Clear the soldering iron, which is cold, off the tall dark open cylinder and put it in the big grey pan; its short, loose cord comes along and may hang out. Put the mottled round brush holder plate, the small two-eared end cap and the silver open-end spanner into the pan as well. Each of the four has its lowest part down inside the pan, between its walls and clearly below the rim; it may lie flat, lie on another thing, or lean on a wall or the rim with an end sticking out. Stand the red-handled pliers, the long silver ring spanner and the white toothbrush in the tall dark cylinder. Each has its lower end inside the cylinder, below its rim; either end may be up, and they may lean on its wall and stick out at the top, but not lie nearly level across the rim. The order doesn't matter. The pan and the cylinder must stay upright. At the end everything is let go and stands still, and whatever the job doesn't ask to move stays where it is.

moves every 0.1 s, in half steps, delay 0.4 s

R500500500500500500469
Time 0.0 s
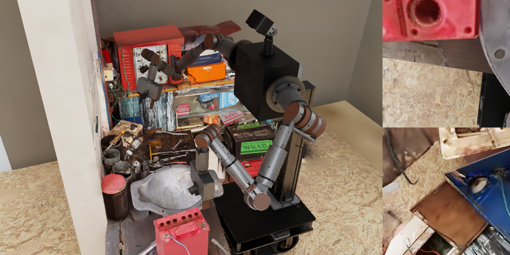C534 R434793736477597490416485552072e478772796 L510777525501600499466501594072e563755504

R501500498500500500469
R501500498500500500488
hold
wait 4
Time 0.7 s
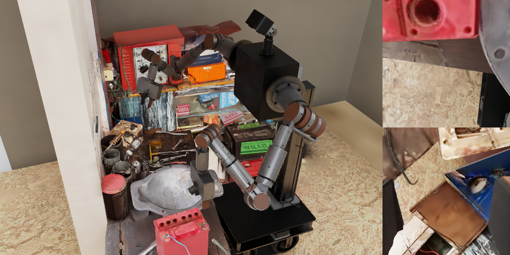C534 R434792736477597490416485552043e478772796 L510777525501600499466501594072e563755504

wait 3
R506508489499500497500e502504494
R529530460499502491500e506514477
R559554425498502487500e512524453
R585566399499500485500e518532436
R608570381502498484500e519532422
R623564381503496484500e521528418
R624552385502494488500e522522421
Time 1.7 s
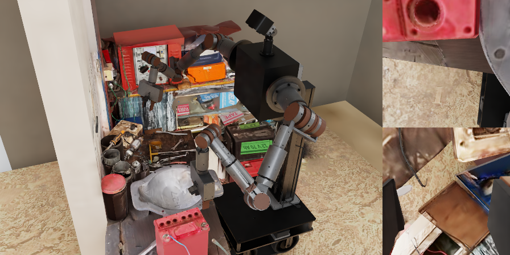C534 R439797731481598490416489553042e479774792 L510777525501600499466501594072e563755504

R613538402500492494500e520516431
R591524429501494498500e518512445
R557514459e510506465
R521504482e503502486
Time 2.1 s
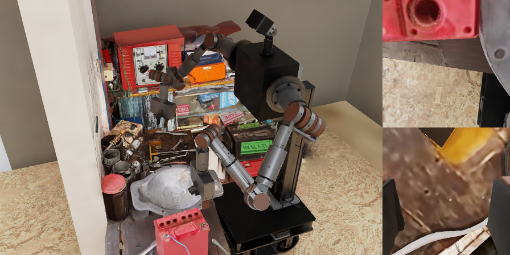C534 R462812707492599491415498553042e483780777 L510777525501600499466501594072e563755504

R503500497
hold
hold
hold
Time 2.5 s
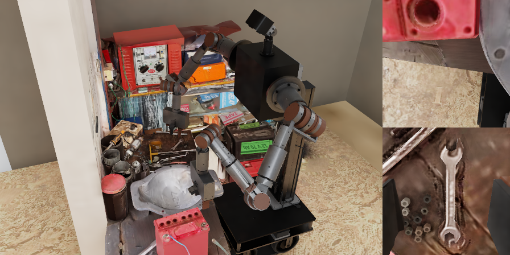C534 R478816693494599491413500550042e486782767 L510777525501600499466501594072e563755504

R500524500503498497500e495496507
R501576504509498493500e489490519
R500614519516502491500e484486528
R499596527515502493500e488488521
R499540515507500498500e495496509
R501508504
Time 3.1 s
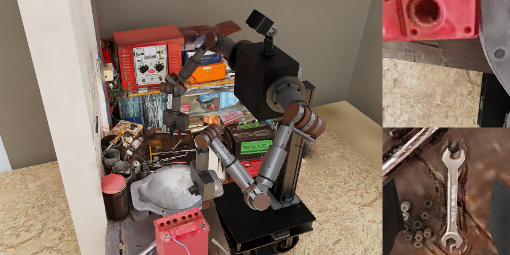C534 R478821693496600492413500549042e485782767 L510777525501600499466501594072e563755504

hold
hold
hold
R500502500500500500481
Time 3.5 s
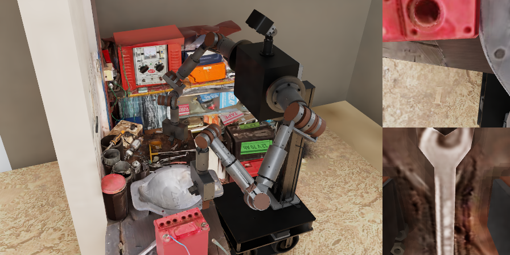C534 R478836696500600500413500550042e483780771 L510777525501600499466501594072e563755504

R500502500500500500481
R500502500500500500493
R500504500
R500504500
R500504500
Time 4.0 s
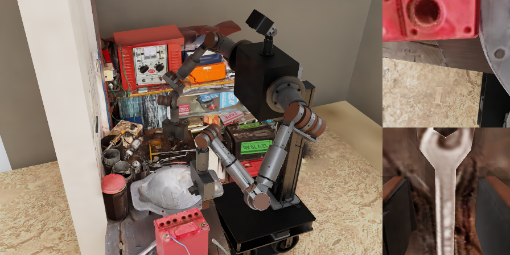C534 R478836696500600500413500550028e483780771 L510777525501600499466501594072e563755504

hold
R500504500
R500504500
R500504500
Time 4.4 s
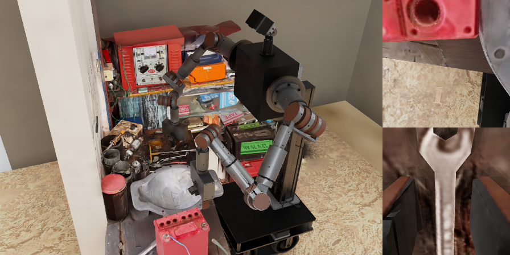C534 R478836696499600500413499550024e483780771 L510777525501600499466501594072e563755504

R500504500
R500500500
hold
hold
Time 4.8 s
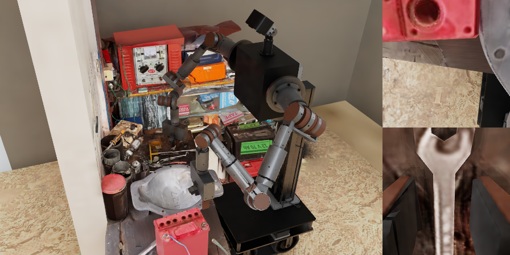C534 R478837696499600500414499550024e483780771 L510777525501600499466501594072e563755504

R500498500
R502496501
hold
R500498500500500500476
R500500500500500500476
R500500500500500500489
R499500502500500500489
R499500502500500500489
R500488500
R500476500
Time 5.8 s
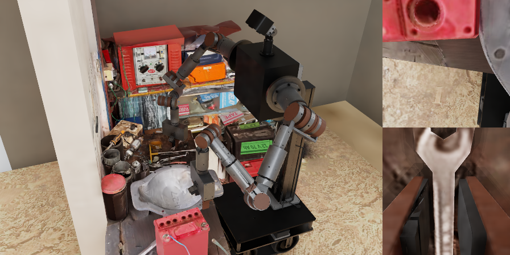C534 R478837696499600500414499550012e483780771 L510777525501600499466501594072e563755504

R498444487496498501490
R499414474493496502490
R499412455487492506490
R501416439483490507490
R499420436481490506490
R500420434480488508490
